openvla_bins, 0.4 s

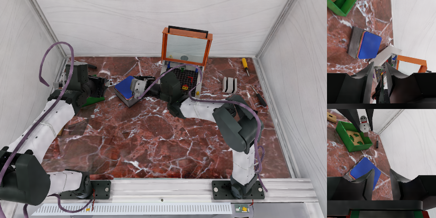R -124 -118 831, -90 -34 26, 27 -93 -26, 33. L -246 -107 815, -1 -36 93, 21 -91 -35, 22. Camera 857, 1 -51 -86

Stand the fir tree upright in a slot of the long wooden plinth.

172 117 140 65 155 210 97 53 172 133 90 46 119 0
